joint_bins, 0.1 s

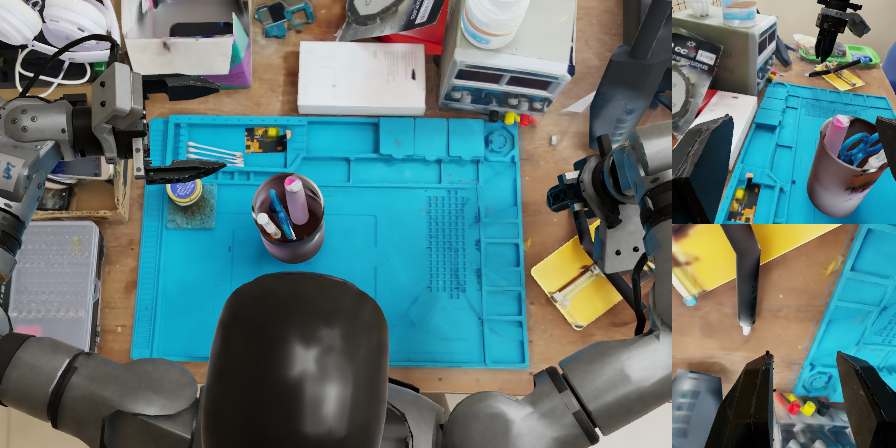R joints -101 -76 102 18 -83 -65 -24, 284 -250 74, 10 18 -98, -30 94 14, 35. L joints -57 87 -56 9 -83 -5 -68, 293 135 189, 19 -97 -16, -98 -20 8, 80. Camera 0 -13 955, 26 2 -97, 8 -100 0

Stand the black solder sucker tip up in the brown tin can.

128 129 128 130 129 127 129 108 128 128 128 128 128 128 128 255
